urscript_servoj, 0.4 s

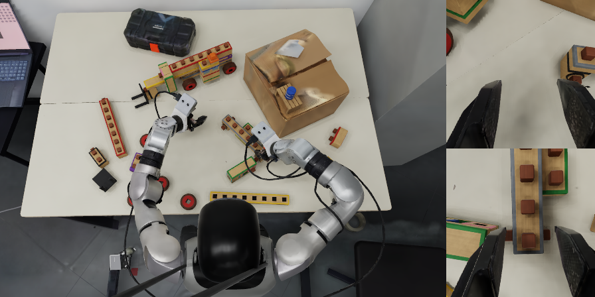R joints -89 -66 81 -2 96 51 -5, 337 -116 76, 36 31 -88, 66 -75 0, 42. L joints -72 34 -38 44 -42 37 -32, 459 85 84, 56 -58 -59, -66 -74 10, 47. Camera 14 3 1034, 32 0 -95, -2 -100 -1
servoj([-1.5479, -1.1450, 1.4078, -0.0386, 1.6814, 0.8876, -0.0801]) # right
rq_move(125) # right
servoj([-1.2599, 0.6012, -0.6576, 0.7746, -0.7253, 0.6507, -0.5605]) # left
rq_move(108) # left

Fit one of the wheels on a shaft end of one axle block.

servoj([-1.5316, -1.1160, 1.4079, -0.0141, 1.6383, 0.8495, -0.0530]) # right
rq_move(122) # right
rq_move(104) # left
